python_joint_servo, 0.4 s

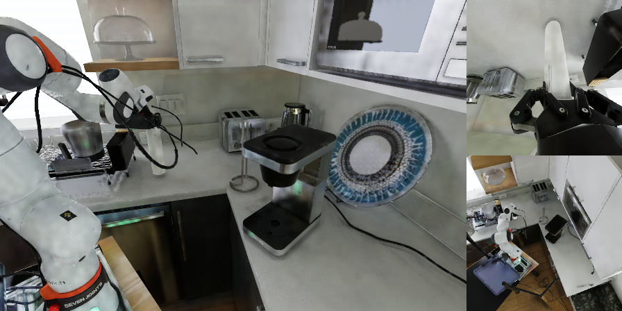R joints 17 -13 27 -140 10 171 -5, 447 425 264, 51 43 -75, -65 76 0, 58. Camera 26 -571 601, 61 66 -44, 72 -69 -2
arm.servo_j([0.305, -0.235, 0.478, -2.438, 0.182, 2.980, -0.083])
arm.gripper.move(0.058)

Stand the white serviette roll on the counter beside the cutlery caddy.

arm.servo_j([0.283, -0.224, 0.501, -2.485, 0.174, 3.059, -0.067])
arm.gripper.move(0.017)
